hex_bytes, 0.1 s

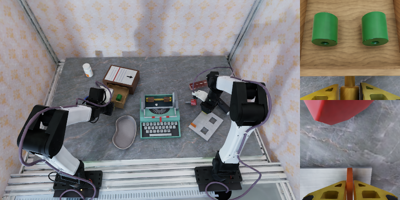R 320 848 502, 1 100 -2, 68 1 73, 5. L -208 822 516, 17 77 62, 96 0 -26, 16. Camera 866, 1 83 56, 100 -1 0

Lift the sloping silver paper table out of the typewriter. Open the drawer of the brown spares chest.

7F37F27FB8007F57FDFFF800800800800800800F52
